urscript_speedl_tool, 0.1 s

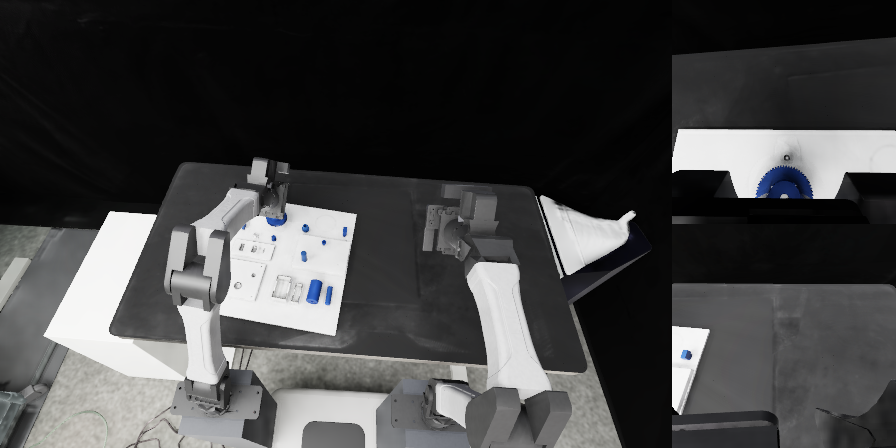R 268 707 437, 3 69 72, 100 1 -4, 72. L -157 858 617, 11 80 59, 98 0 -18, 29. Camera 913, 2 83 56, 100 -3 0

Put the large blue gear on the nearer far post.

speedl(in_tool([0.000, 0.000, 0.000, 0.00, 0.00, 0.00]), a=5) # right
rq_move(7) # right
speedl(in_tool([-0.001, -0.004, 0.009, 0.00, 0.00, 0.00]), a=5) # left
rq_move(255) # left
